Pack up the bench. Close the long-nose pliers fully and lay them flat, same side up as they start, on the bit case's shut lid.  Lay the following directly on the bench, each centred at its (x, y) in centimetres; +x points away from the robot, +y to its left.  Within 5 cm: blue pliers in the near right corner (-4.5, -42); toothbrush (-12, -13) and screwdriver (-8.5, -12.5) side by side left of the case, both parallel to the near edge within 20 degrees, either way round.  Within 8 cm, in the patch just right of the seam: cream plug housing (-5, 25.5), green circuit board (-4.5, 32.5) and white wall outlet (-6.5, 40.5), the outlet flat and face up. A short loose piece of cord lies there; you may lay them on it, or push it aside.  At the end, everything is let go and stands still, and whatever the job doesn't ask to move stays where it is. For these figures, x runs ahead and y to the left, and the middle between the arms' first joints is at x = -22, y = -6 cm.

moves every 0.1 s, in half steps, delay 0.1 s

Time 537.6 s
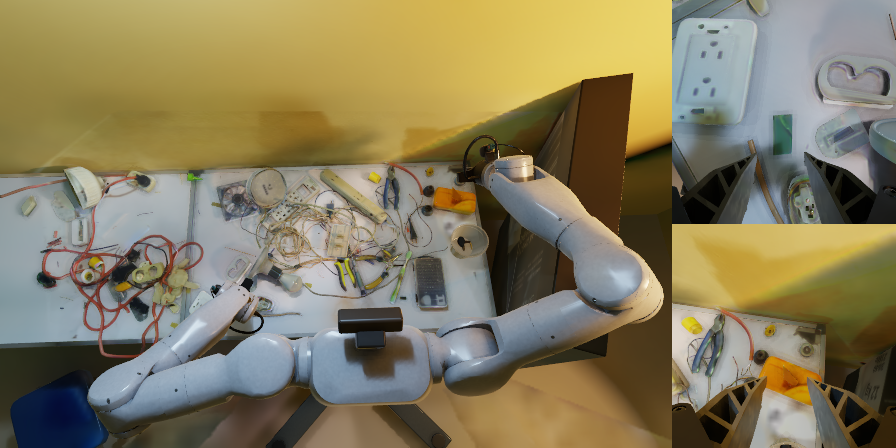C572 R591767375498588548599495512029e610670280 L419821292477597512548500588035e393715231

R475598553488508482500e403518622
R447614550490504485500e395540621
R418628540489500489500e390562615
R396640527489496492500e390580602
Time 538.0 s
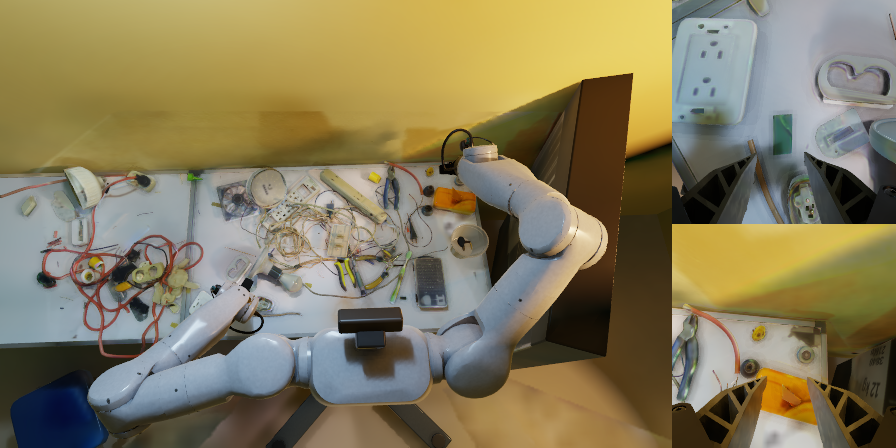C572 R585785386510590542599487506029e592675302 L419821292477597512548500588035e393715231

R376644510488494496500e392592585
R370642493490494501500e401594566
R372632479491494505500e411590547
R385614469491496505500e425580531
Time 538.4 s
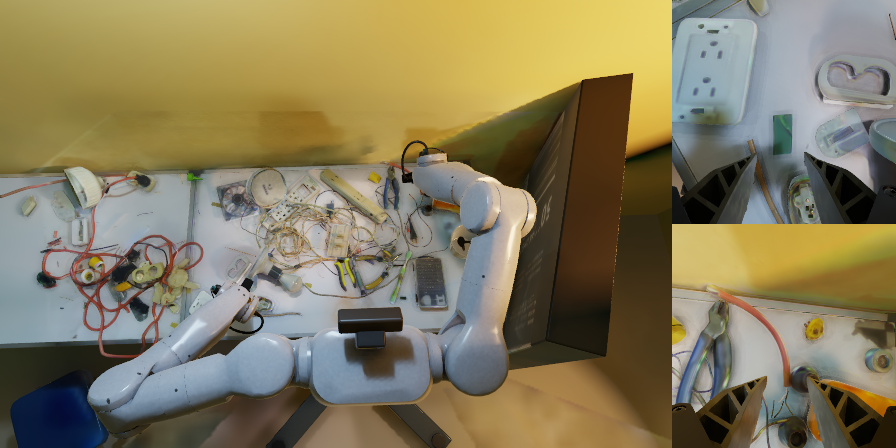C572 R562811389510592537599487508029e572690317 L419821292477597512548500588035e393715231

R409586470493496505500e445562519
R440552480e466538510
R475522491e485518504
R492506497
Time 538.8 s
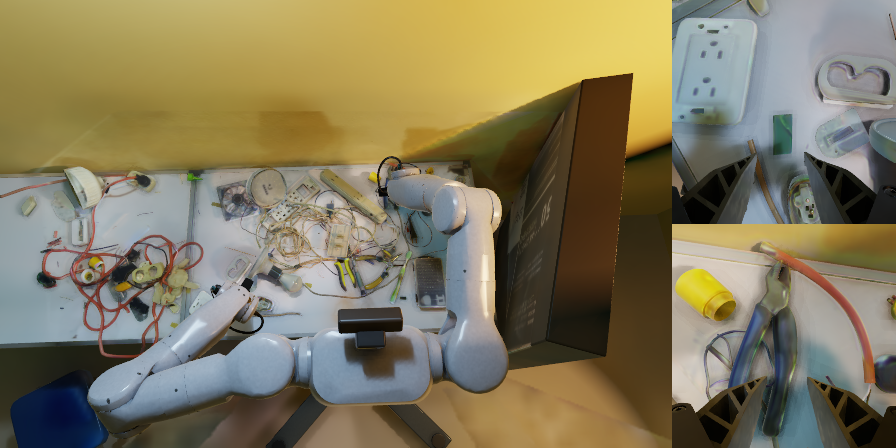C572 R547825384506594534599490510029e563701321 L419821292477597512548500588035e393715231

hold
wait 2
R503514504
R505528509498502500500
R505538511
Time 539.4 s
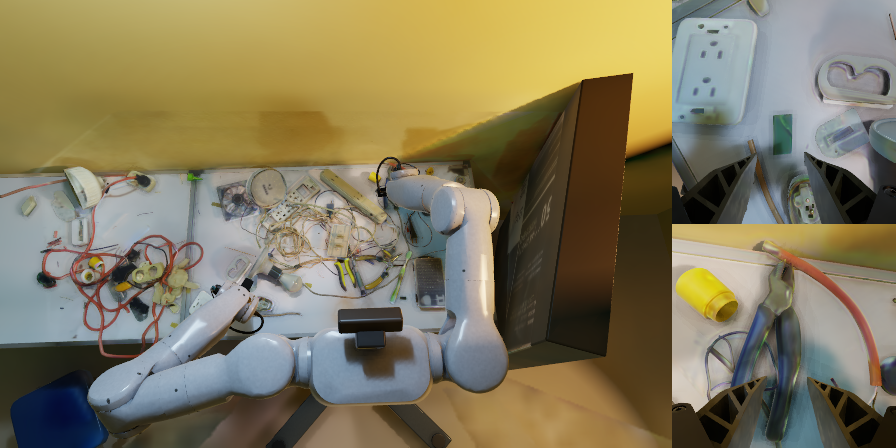C572 R547827385506594534599490510029e562703321 L419821292477597512548500588035e393715231

R505542511e518552502
R503530506e524540501
R502518500
R502506502500502500471
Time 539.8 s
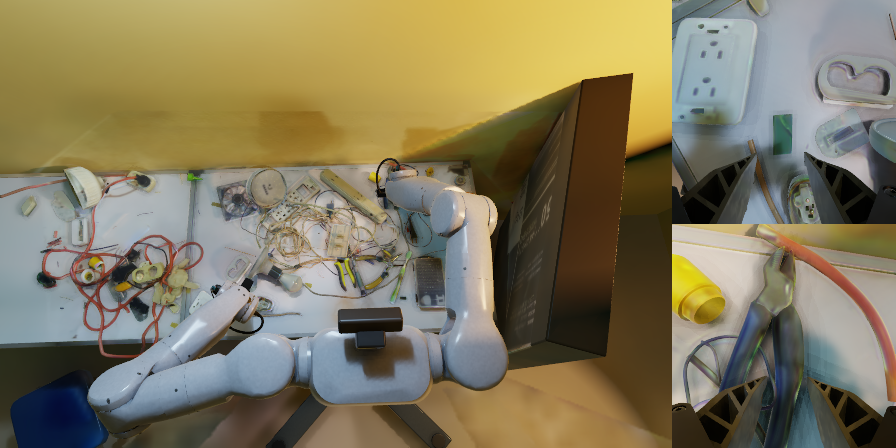C572 R548833386507594533599490510029e564710322 L419821292477597512548500588035e393715231

R502502500500500500471
R500500500500500500480
R500500500500500500480
R500500500500500500480
R499490496
R499482494
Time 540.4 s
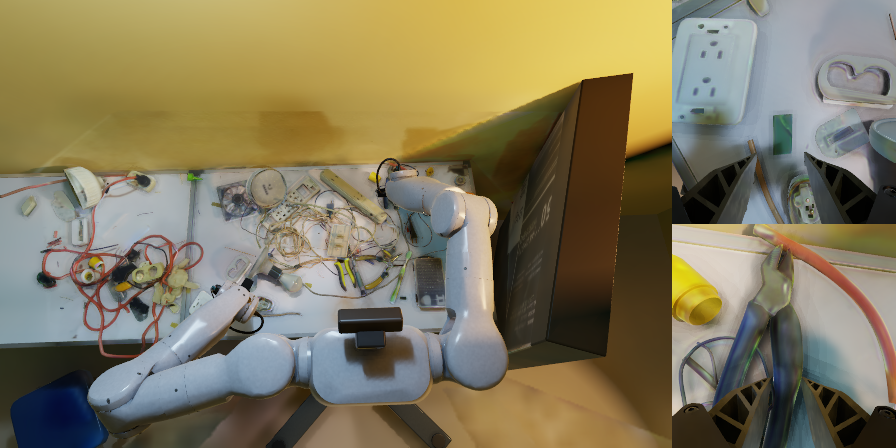C572 R548834386507594533599490509021e565710322 L419821292477597512548500588035e393715231

R498454488
R496430485
R494416483e536428487
R494416485e541432483
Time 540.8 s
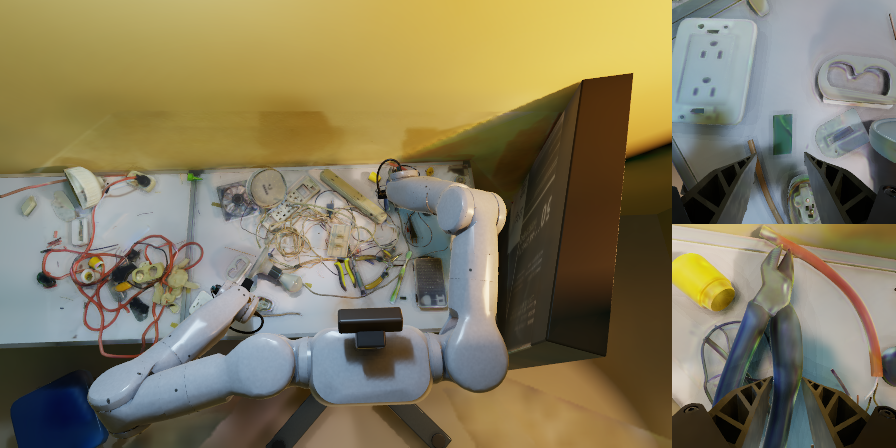C572 R547826382507594532599489510021e567703321 L419821292477597512548500588035e393715231

R495446493
R498476502
R501494504
R500496502
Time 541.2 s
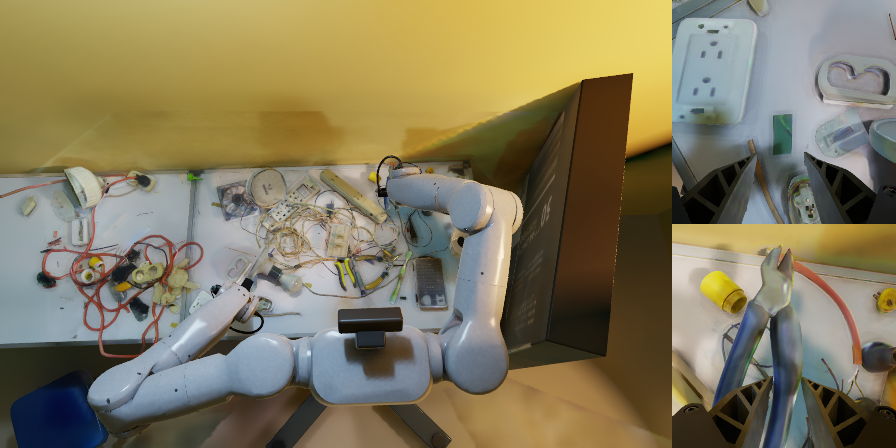C572 R547818380507594532599490509021e571695319 L419821292477597512548500588035e393715231

R499496504
R499496504
R500498502
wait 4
R507500479
R514500455500504500490
R520504440
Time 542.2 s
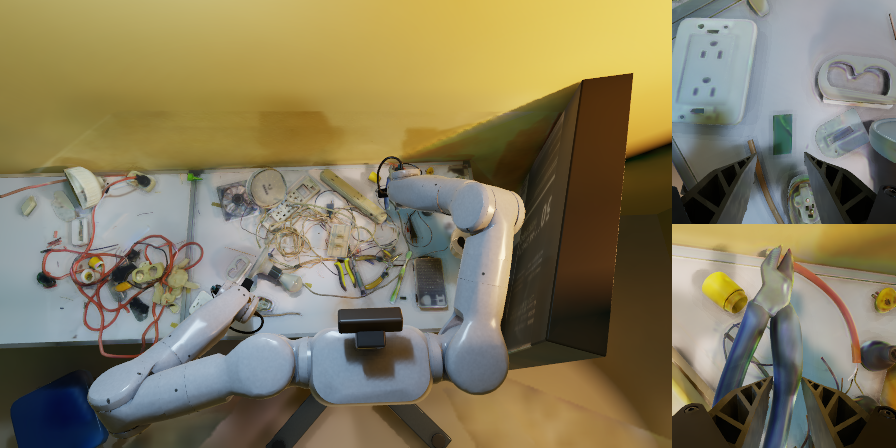C572 R547817378507594534599490509021e572694319 L419821292477597512548500588035e393715231

R522504440498504500490e540488489
R522502440498504500490e542492487
R518502440500506502490
R516502442500504502490
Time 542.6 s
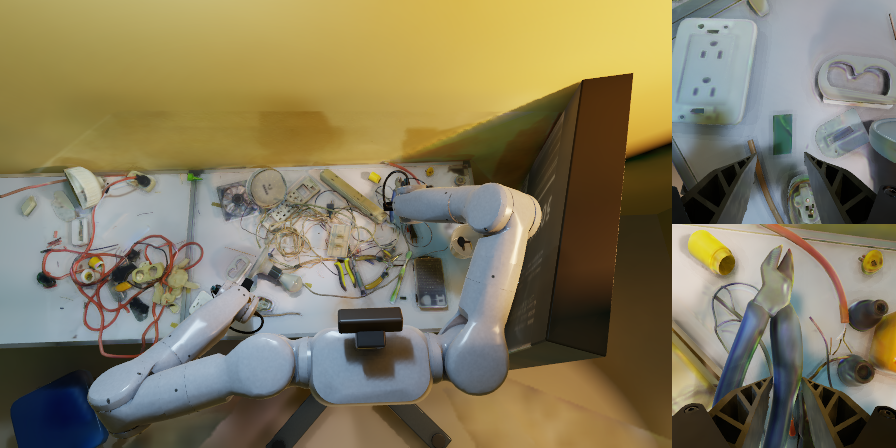C572 R551817367508594533599490505021e579692316 L419821292477597512548500588035e393715231

R520504440498504500490
R522504440498504500490
R520504440498504500490e534498486
R520504438498506500490e536502487
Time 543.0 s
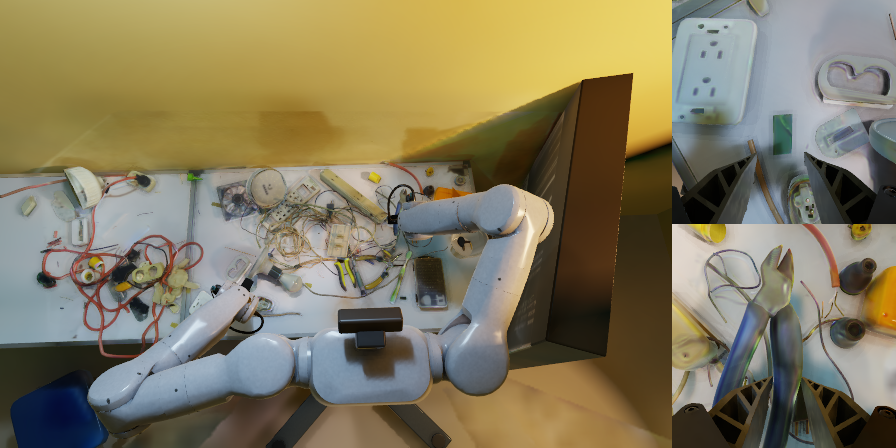C572 R554818356509594533599490502021e583690314 L419821292477597512548500588035e393715231

R516504440498506500490
R516504440
R520504440498504500490
R520504438
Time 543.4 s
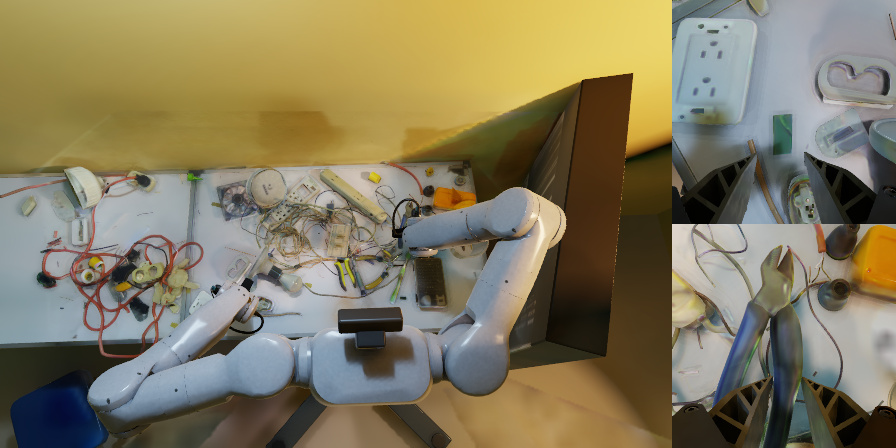C572 R558818345510594533599490499021e588689312 L419821292477597512548500588035e393715231

R520502438500504500490
R520502438498504500490
R520504438498504500490
R518504440498504500490
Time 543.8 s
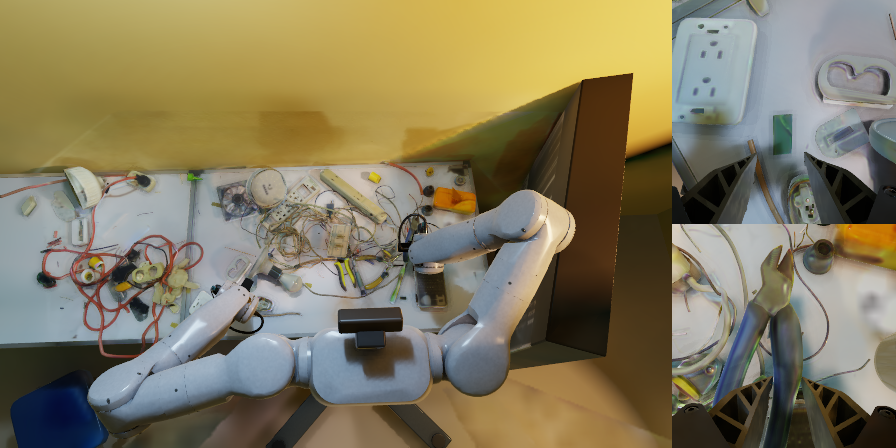C572 R561818334511594533599490496021e592689310 L419821292477597512548500588035e393715231

R519504436498506500490
R518504438
R519506436498504500490
R521506434
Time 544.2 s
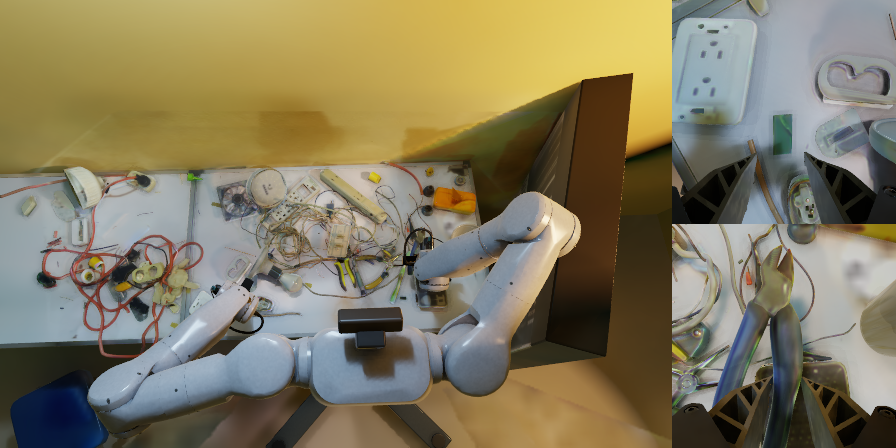C572 R565818323512594533599490492021e594689309 L419821292477597512548500588035e393715231

R519506432496504499490
R512504455
R511504461
R511504461498502500490
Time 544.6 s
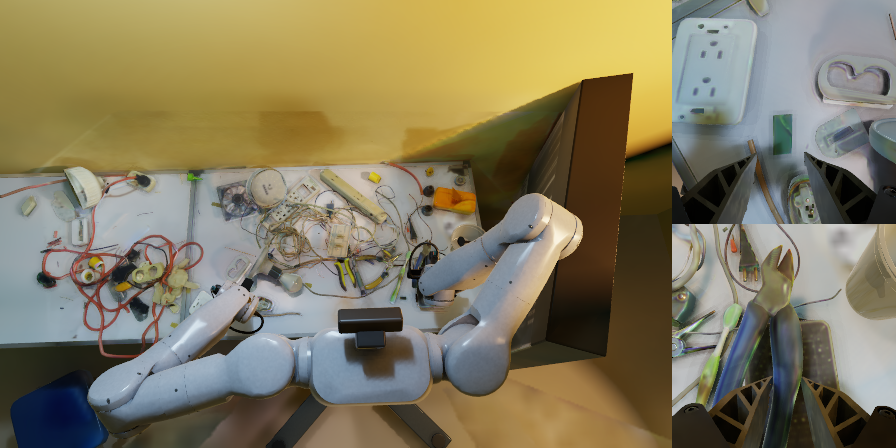C572 R567819314513594532599490490021e595691309 L419821292477597512548500588035e393715231

R512506453
R508504471
R507504475498502500490
R507502477
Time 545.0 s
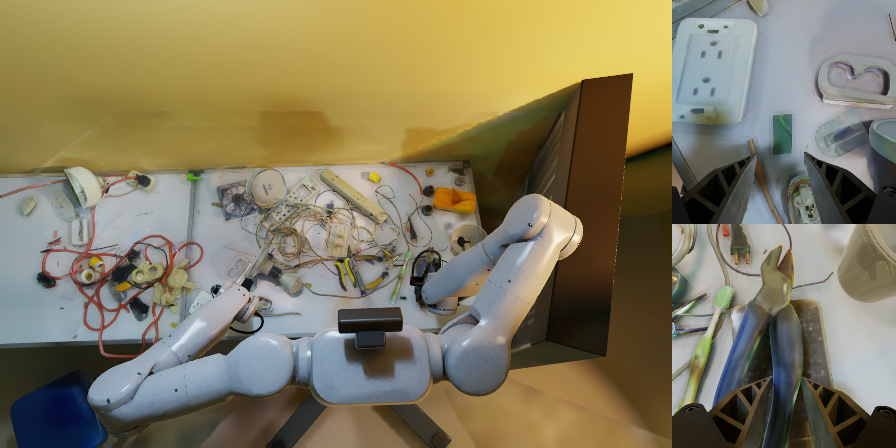C572 R569819308513594532599490489021e596692309 L419821292477597512548500588035e393715231

R508504473
R505504476
R505502478498502500490
R505502478
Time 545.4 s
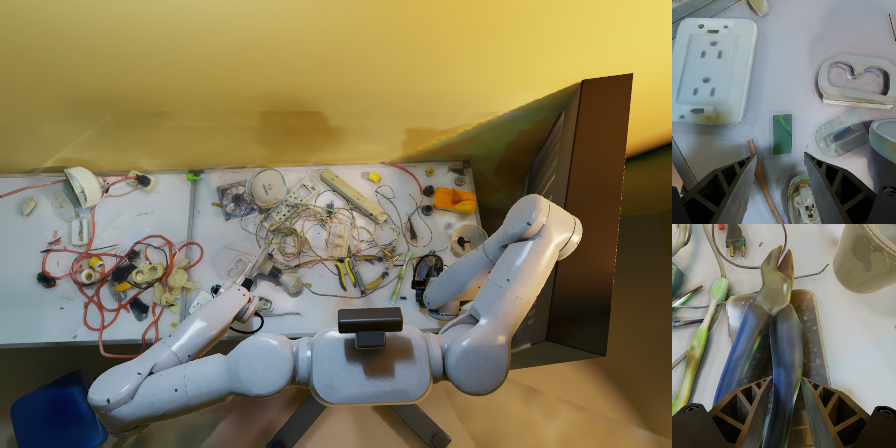C572 R570819305513594532599490488021e596693309 L419821292477597512548500588035e393715231

R505502480
R505504480
R504504484e515510494
R504502488e515508494
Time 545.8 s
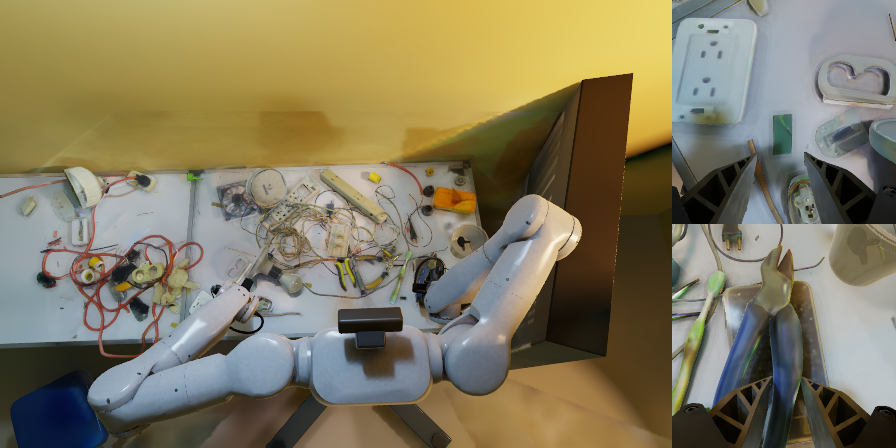C572 R571819303514594532599490487021e596694309 L419821292477597512548500588035e393715231

R501502492
R499502494
R499502496
R499500496
R499500496
hold
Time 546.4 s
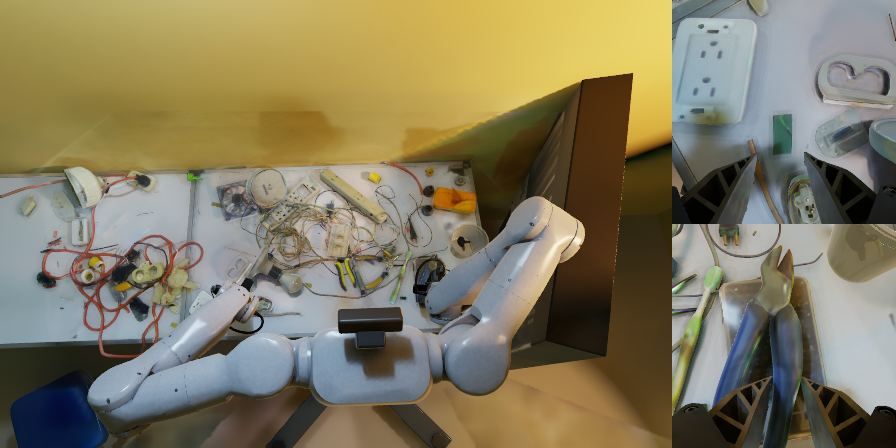C572 R571819302514594531599490487021e598695309 L419821292477597512548500588035e393715231

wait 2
R503502494e500500500
R510508485496502501490e496500503
R524514473494506503490e487498506
R539516465492506501490e481496510
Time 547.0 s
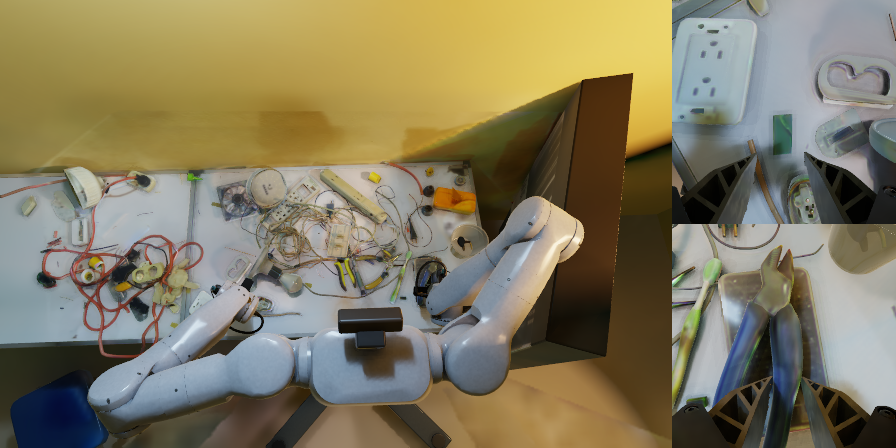C572 R572820300512595529599492486021e597695309 L419821292477597512548500588035e393715231

R553514465494506499490e476496513
R563510466496508499490e474494515
R573502469498508498490e470494514
R578494478501508496490e470492514
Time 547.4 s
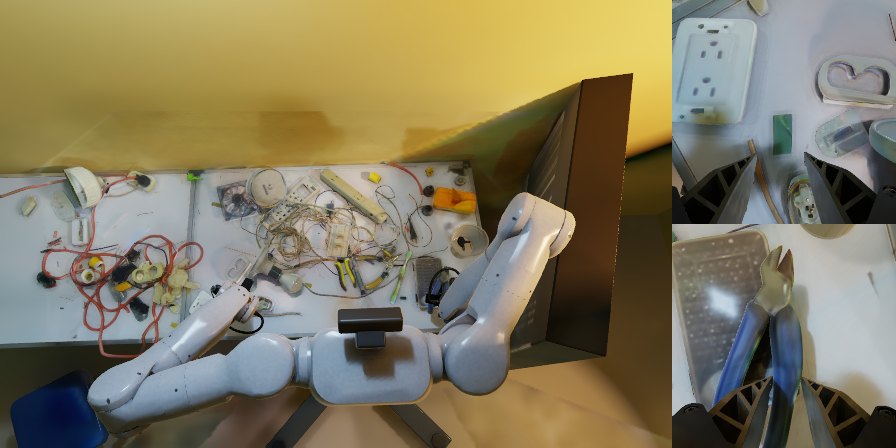C572 R581823293512596525598493481021e593694311 L419821292477597512548500588035e393715231

R576488488503506494490e470494512
R573482498505502493490e472494510
R564480502507500493490e477496509
R552480505507500493490e481496508
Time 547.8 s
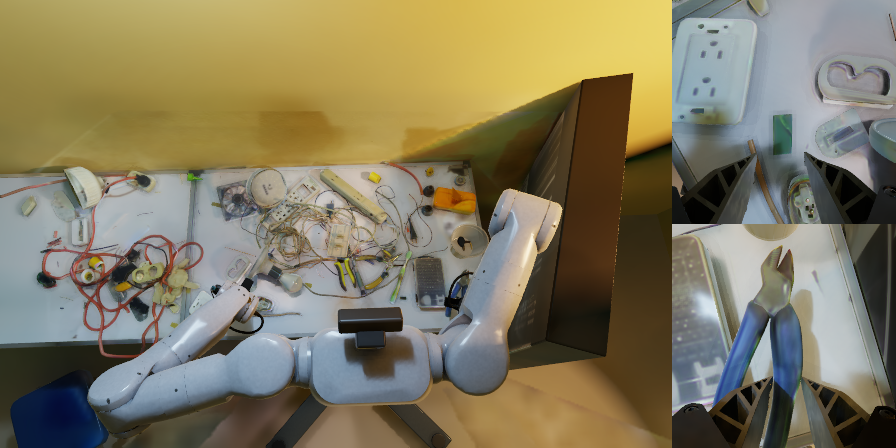C572 R594820290514595527597492477021e588693314 L419821292477597512548500588035e393715231

R534488504505500495490e487498504
R516494502e494498501
R506498501
R504500503
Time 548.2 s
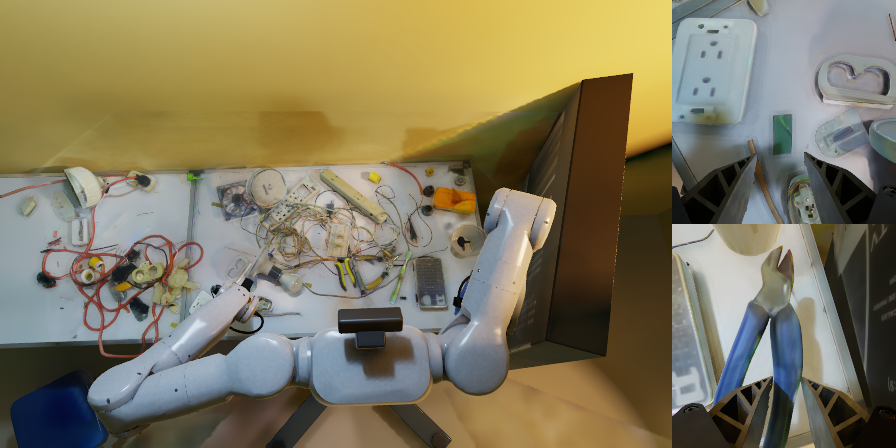C572 R599818291517594529597490477021e586693314 L419821292477597512548500588035e393715231

R504500503
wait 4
R502524500
R502550500
R498564498
R497564494e544558490
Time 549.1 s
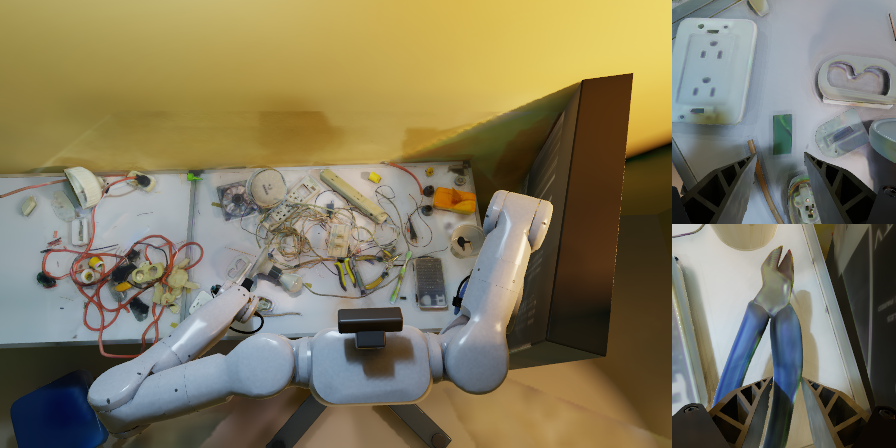C572 R600824292517594530597489477021e588698315 L419821292477597512548500588035e393715231

R497548494e547536482
R499532496
R498518500
R498512500
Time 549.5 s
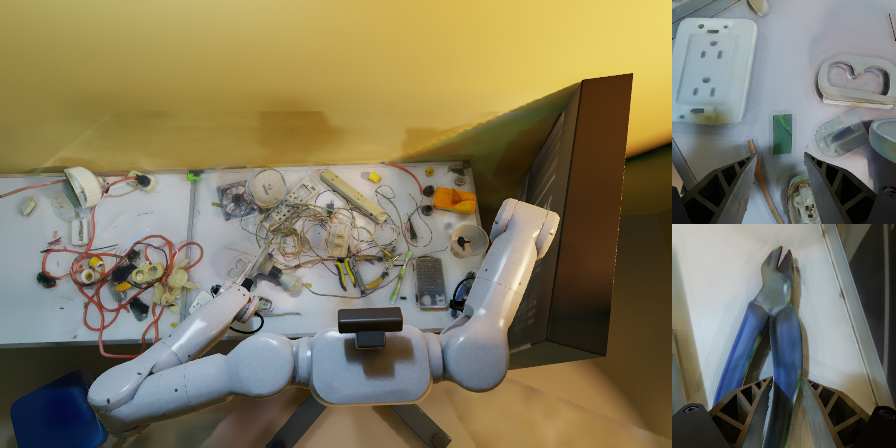C572 R600832291517594530597489477021e594706313 L419821292477597512548500588035e393715231

R498506500500500502514e524498487
R498502500500500502511e522494487
R499500504500502500509
R497500504
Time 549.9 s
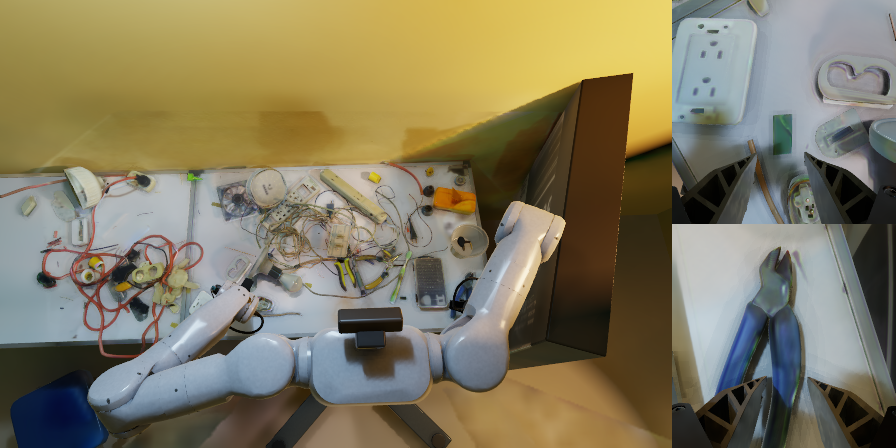C572 R600834290517594529597490477030e596707312 L419821292477597512548500588035e393715231

R497500504
hold
R493480495
R491460489
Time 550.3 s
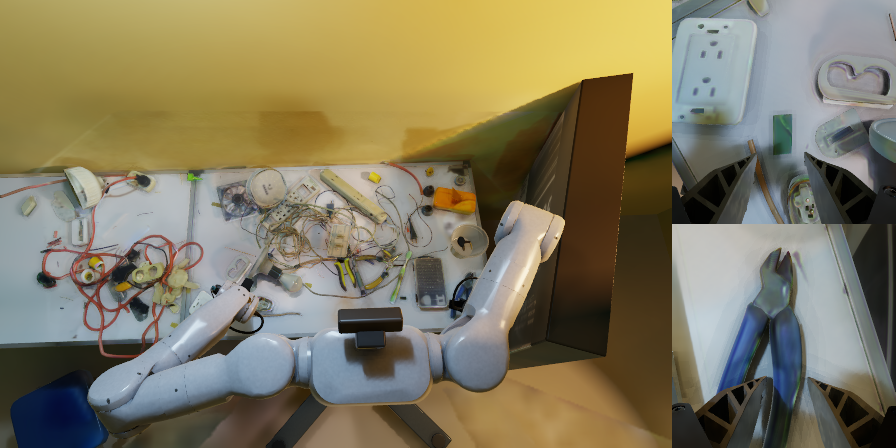C572 R600833291517594529597490477030e596705312 L419821292477597512548500588035e393715231

R499434494e511426479
R507418509e510396469
R508444513
R503478510
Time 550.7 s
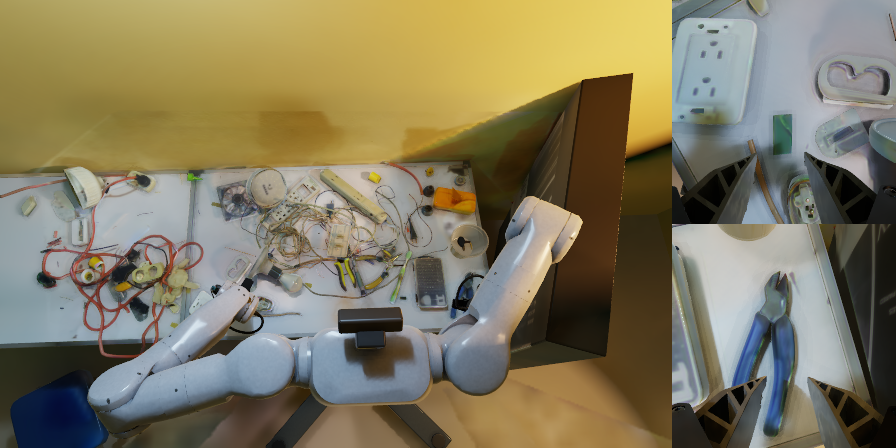C572 R600821290517594529597490477030e597694309 L419821292477597512548500588035e393715231

hold
hold
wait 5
R498500502500498502500e500500500
R489502509499492504500e496498501
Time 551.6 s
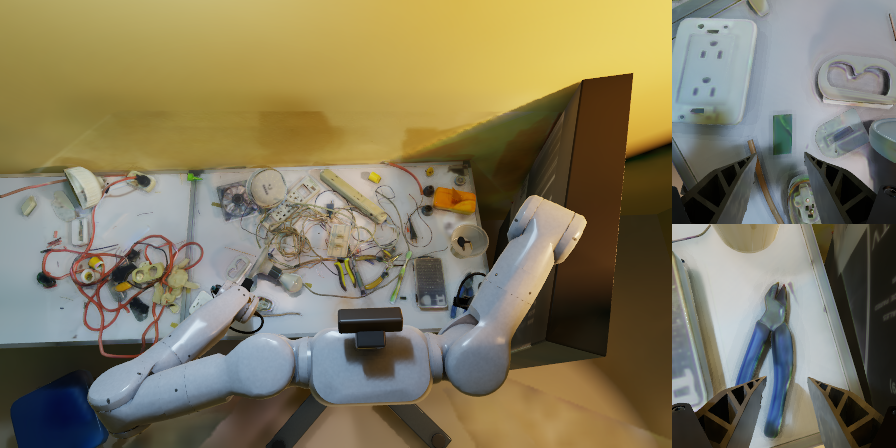C572 R600820291517594529597490477030e596691308 L419821292477597512548500588035e393715231

R473504519501484506500e491498505
R460504527501474508500e485496508
R446506529498466512500e476494511
R437506532498460512500e470492514
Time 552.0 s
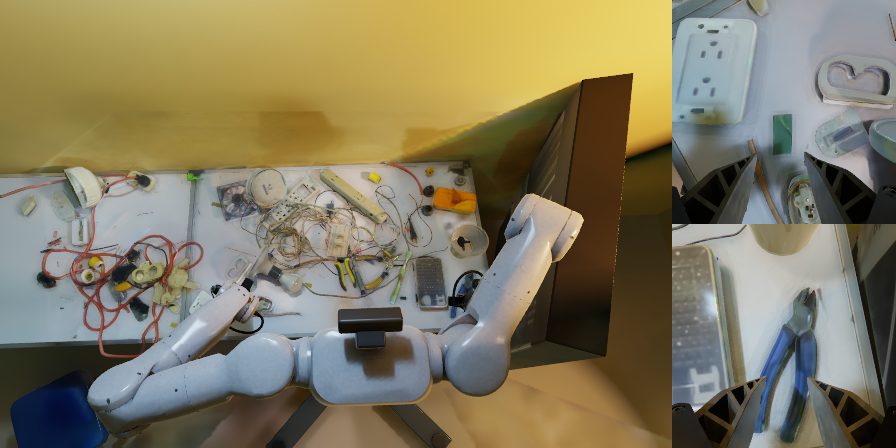C572 R593821294508595530599495491030e594690309 L419821292477597512548500588035e393715231

R427504533498452514500e464492515
R422504528496444514500e460490515
R418502522496438512500e455490516
R417500515497432510500e452490516
